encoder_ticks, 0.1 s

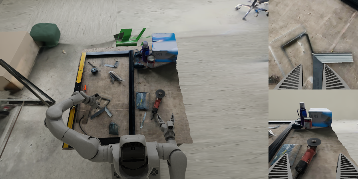R joints -128 4 9 -163 6 -16 5, 337 -274 212, 93 -3 -37, -3 -100 0, 119. L joints -67 61 151 -97 -69 28 -27, 508 322 68, 17 -25 -95, -81 -59 1, 49. Camera -116 -16 1417, 51 0 -86, -4 -100 -2
587,2099,2154,195,2119,1863,2102,119,1280,2739,3767,948,1261,2372,1743,49

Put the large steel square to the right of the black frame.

587,2099,2154,195,2119,1863,2102,119,1235,2809,3775,869,1297,2411,1762,54
